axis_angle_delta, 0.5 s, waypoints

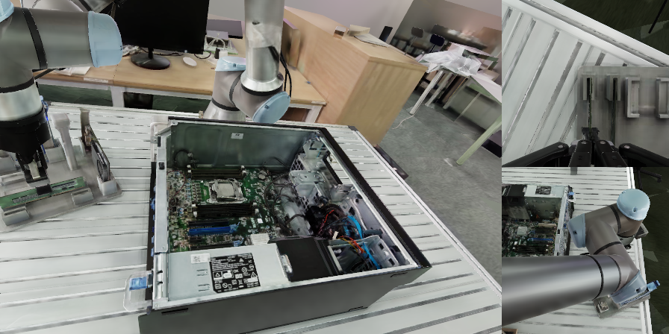R 355 -430 74, 0 0 -100, -92 -39 0, 1. Camera 769 -226 506, -69 34 -63, 25 94 23

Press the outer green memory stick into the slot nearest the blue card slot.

position: 0.3 1.7 14.2; rotation: 0.01 0.02 -1.00 3.3; gripper: 0.0
